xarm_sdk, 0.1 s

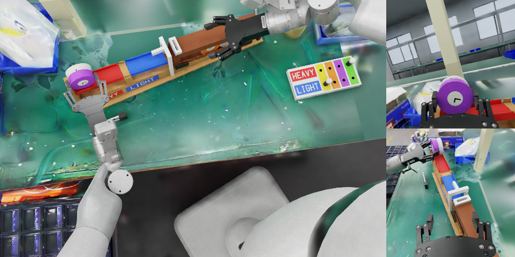R 500 -124 196, 39 82 -42, 90 -43 0, 70. L 584 196 165, 95 -19 25, -14 -97 -21, 61. Camera 192 124 948, 19 -12 -97, -53 -85 0
right.set_servo_cartesian([500.1, -123.6, 195.6, 179.3, -65.0, 65.0])
right.set_gripper_position(843)
left.set_servo_cartesian([584.4, 195.8, 164.8, -39.8, -70.7, -149.8])
left.set_gripper_position(737)

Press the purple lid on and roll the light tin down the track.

right.set_servo_cartesian([500.1, -123.4, 195.6, 179.3, -65.0, 65.0])
right.set_gripper_position(850)
left.set_servo_cartesian([583.4, 195.4, 158.0, -40.4, -70.8, -149.4])
left.set_gripper_position(602)
